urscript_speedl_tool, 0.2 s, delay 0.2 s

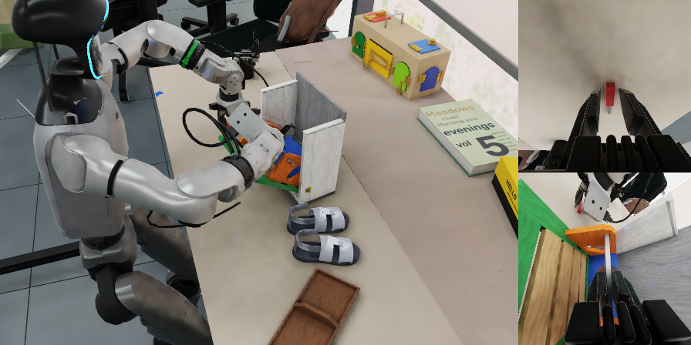R 26 638 822, 6 53 84, 66 -65 37, 6. L -73 751 1016, -4 100 9, -90 1 -43, 26. Camera 767, 0 67 75, 100 0 0

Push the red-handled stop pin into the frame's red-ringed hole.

speedl(in_tool([0.000, 0.000, 0.000, 0.00, 0.00, 0.00]), a=5) # right
rq_move(255) # right
speedl(in_tool([0.000, 0.000, 0.000, 0.00, 0.00, 0.00]), a=5) # left
rq_move(187) # left
